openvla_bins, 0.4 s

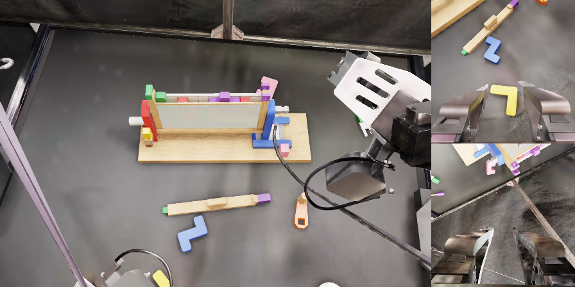R 176 -91 482, -16 -45 88, -87 -36 -34, 27. L -92 221 577, 41 -14 90, 74 63 -23, 39. Camera 699, -1 -43 -90

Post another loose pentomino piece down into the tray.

128 128 128 128 128 128 97 120 147 125 105 125 144 141
